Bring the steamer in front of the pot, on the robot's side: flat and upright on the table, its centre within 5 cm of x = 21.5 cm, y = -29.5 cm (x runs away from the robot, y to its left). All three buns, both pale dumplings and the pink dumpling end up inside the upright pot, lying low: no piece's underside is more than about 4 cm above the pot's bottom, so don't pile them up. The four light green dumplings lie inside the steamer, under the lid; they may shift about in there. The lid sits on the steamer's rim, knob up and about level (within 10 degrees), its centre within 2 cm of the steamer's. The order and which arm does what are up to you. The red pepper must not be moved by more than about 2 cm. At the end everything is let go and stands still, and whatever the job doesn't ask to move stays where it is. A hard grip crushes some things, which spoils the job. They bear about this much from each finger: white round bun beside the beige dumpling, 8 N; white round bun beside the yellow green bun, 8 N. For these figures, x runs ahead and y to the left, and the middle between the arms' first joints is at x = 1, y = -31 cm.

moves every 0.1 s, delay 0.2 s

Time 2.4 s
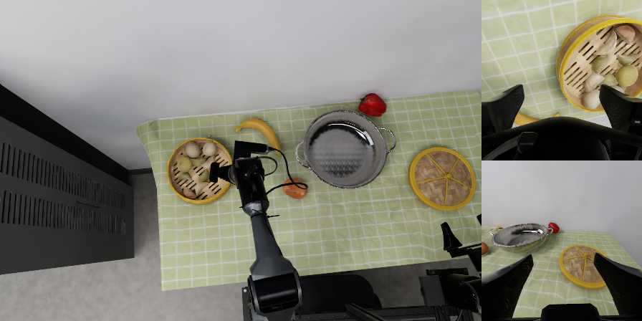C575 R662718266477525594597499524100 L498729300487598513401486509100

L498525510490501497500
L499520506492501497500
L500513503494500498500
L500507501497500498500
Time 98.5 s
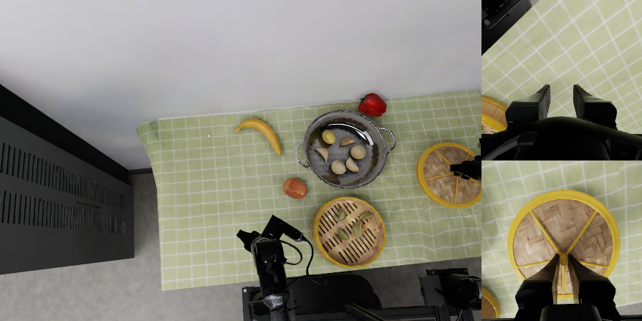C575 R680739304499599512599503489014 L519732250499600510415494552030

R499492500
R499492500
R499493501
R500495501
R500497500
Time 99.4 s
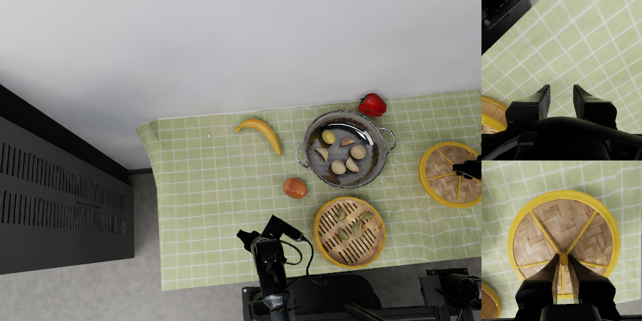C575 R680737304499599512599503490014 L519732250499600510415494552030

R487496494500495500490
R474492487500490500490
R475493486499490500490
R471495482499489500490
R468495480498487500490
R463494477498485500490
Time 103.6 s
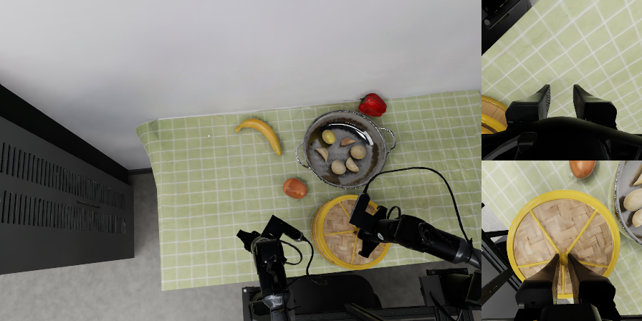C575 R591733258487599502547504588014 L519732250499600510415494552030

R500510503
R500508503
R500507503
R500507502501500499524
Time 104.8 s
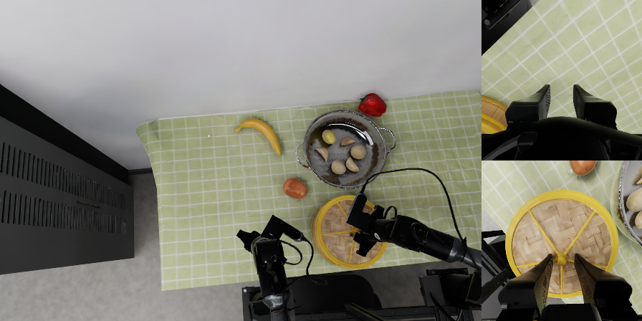C575 R591736259488599503547503588036 L519732250499600510415494552030

R513459493501500502500
R521448490502500505500
R517460491502500504500
R510477494
R504492497
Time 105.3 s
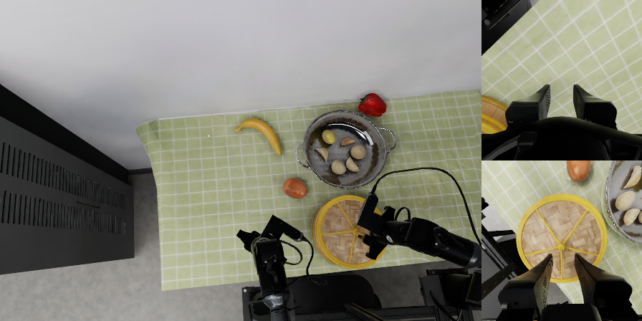C575 R595723257484599506547503588036 L519732250499600510415494552030

R502496498
R502496499
R502496499
R502496499
R501496500
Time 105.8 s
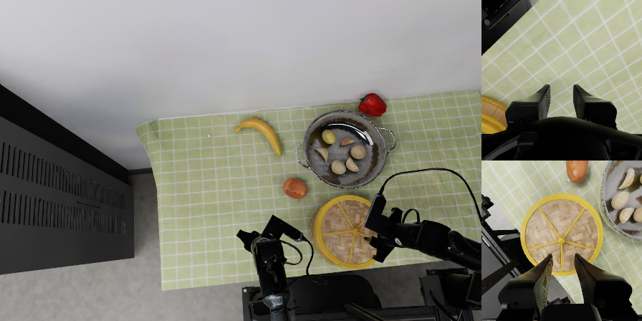C575 R596722256484599505547503588036 L519732250499600510415494552030

R500497500
hold
hold
hold
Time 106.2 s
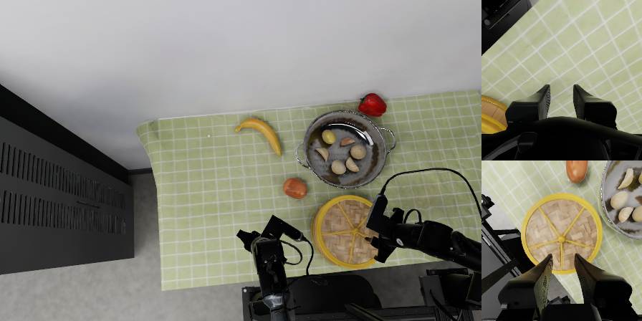C575 R596721256484599505547503588036 L519732250499600510415494552030

hold
hold
hold
hold
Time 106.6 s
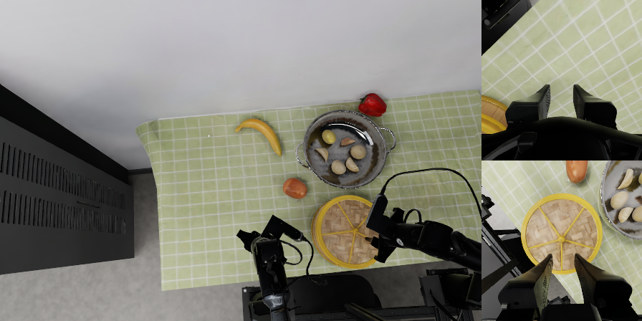C575 R596721256484599505547503588036 L519732250499600510415494552030

hold
hold
hold
hold
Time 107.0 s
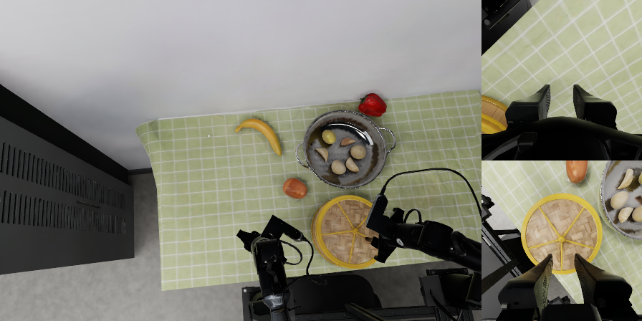C575 R596721256484599505547503588036 L519732250499600510415494552030

hold
hold
hold
hold
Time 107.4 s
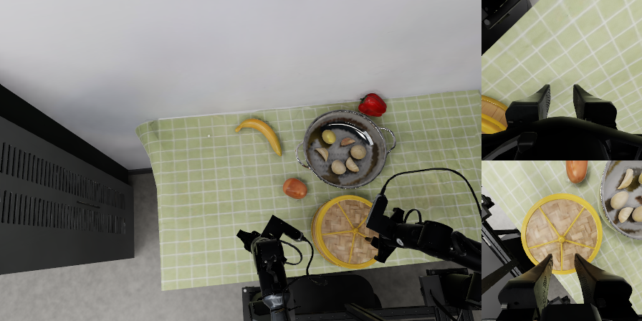C575 R596721256484599505547503588036 L519732250499600510415494552030

done
